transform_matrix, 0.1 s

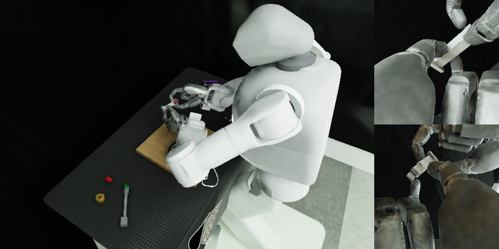R 468 14 227, 53 71 -46, -83 34 -43, 23, tips -42 -80 195, -38 -109 194, -21 -77 97, -3 -80 91, 17 -87 79. L 489 46 217, 72 -58 38, 34 -18 -92, 11, tips -40 90 190, -40 108 191, -20 80 101, 0 82 92, 19 85 84. Camera -75 837 1086, 35 -61 -71, -86 -51 1
right matrix: 0.154 -0.835 0.529 0.468 -0.612 0.340 0.714 0.014 -0.775 -0.434 -0.459 0.227; gripper: 0.023; thumb: -0.042 -0.080 0.195; index: -0.038 -0.109 0.194; middle: -0.021 -0.077 0.097; ring: -0.003 -0.080 0.091; little: 0.017 -0.087 0.079
left matrix: -0.601 0.341 0.723 0.489 -0.796 -0.181 -0.577 0.046 -0.065 -0.922 0.381 0.217; gripper: 0.011; thumb: -0.040 0.090 0.190; index: -0.040 0.108 0.191; middle: -0.020 0.080 0.101; ring: 0.000 0.082 0.092; little: 0.019 0.085 0.084

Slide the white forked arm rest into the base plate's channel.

right matrix: 0.163 -0.837 0.522 0.476 -0.611 0.330 0.720 0.024 -0.775 -0.436 -0.458 0.222; gripper: 0.025; index: -0.038 -0.108 0.194
left matrix: -0.601 0.341 0.723 0.489 -0.796 -0.182 -0.577 0.046 -0.065 -0.922 0.381 0.217; gripper: 0.000
